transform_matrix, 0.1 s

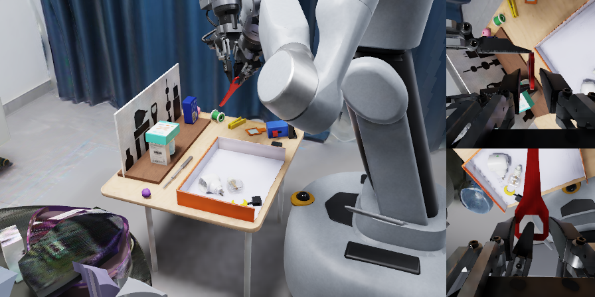R 340 2 274, -29 38 -88, -52 -83 -18, 39. L 330 11 279, 37 -38 -84, -67 52 -53, 25. Camera -54 1102 756, 32 -80 -51, -93 -36 -1
right matrix: 0.803 -0.520 -0.292 0.340 -0.403 -0.834 0.376 0.002 -0.439 -0.184 -0.879 0.274; gripper: 0.039
left matrix: -0.645 -0.666 0.374 0.330 -0.761 0.523 -0.383 0.011 0.059 -0.532 -0.844 0.279; gripper: 0.025

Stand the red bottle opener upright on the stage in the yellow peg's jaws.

right matrix: 0.802 -0.521 -0.293 0.340 -0.404 -0.834 0.376 0.002 -0.440 -0.183 -0.879 0.274; gripper: 0.000
left matrix: -0.646 -0.666 0.373 0.333 -0.761 0.523 -0.384 0.007 0.061 -0.532 -0.845 0.271; gripper: 0.024
